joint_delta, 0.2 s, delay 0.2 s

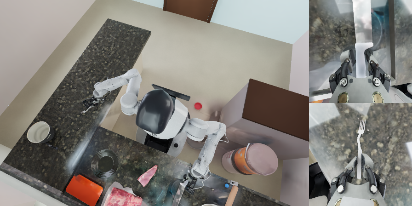R joints -156 -74 157 -104 -36 -23 31, 26 -676 46, 52 -37 -77, -44 -89 13, 11. L joints 118 -56 -103 -122 50 -2 -54, 314 348 -3, 54 -14 -83, -15 -99 6, 31. Camera 346 89 1456, -37 -15 -92, -38 93 0

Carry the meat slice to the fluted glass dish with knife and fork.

R486507518396515532579489 L482534488504473452490469
